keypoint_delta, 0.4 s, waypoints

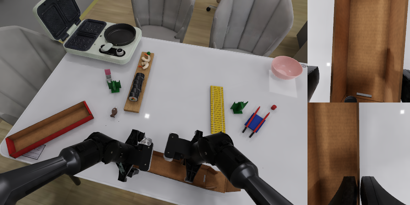R 103 633 190, -18 97 17, 27 -12 95, 2. L -49 633 204, 36 92 17, -27 28 -92, 82. Camera 695, 0 83 55, 100 0 0

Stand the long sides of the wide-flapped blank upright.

R498500499503501500500503491 L507496526497491461496518477
